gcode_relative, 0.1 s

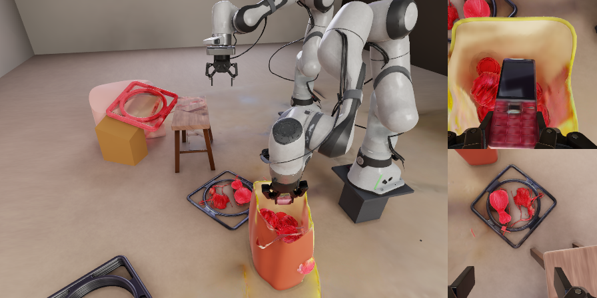R 521 -151 511, 7 25 -97, 97 -26 0, 88. L 448 443 317, -23 -29 -93, -95 27 15, 49. Camera 792 1033 935, -19 -82 -54, -97 23 0

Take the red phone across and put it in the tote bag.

T1 G91 G1 X0.0 Y0.0 Z0.0 A0.0 B0.0 C0.0 S88.1
T2 G91 G1 X-2.5 Y-3.1 Z-11.1 A0.0 B0.0 C0.0 S8.7
